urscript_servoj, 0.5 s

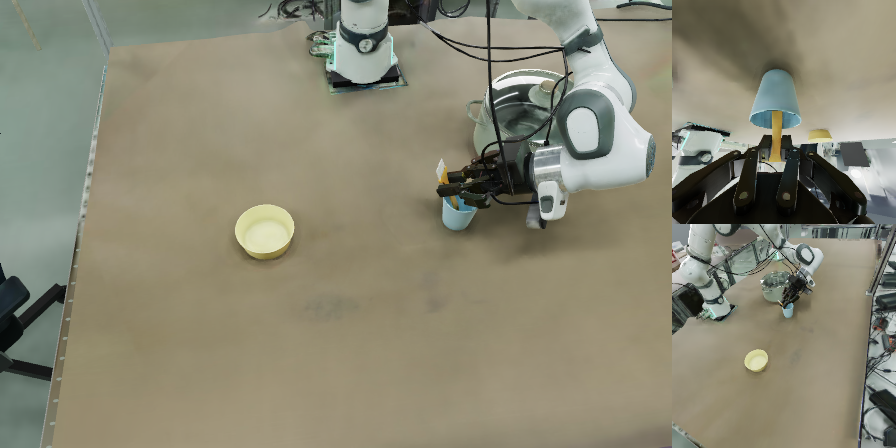R joints 28 42 -1 -90 -27 83 -24, 487 91 108, -41 -71 -57, 87 -50 0, 14. Camera 1159 -229 989, -57 8 -82, 14 99 0
servoj([0.4808, 0.7285, -0.0241, -1.5674, -0.4679, 1.4453, -0.4183])
rq_move(200)

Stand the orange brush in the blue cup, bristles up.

servoj([0.4768, 0.7284, -0.0226, -1.5788, -0.4649, 1.4684, -0.4139])
rq_move(254)
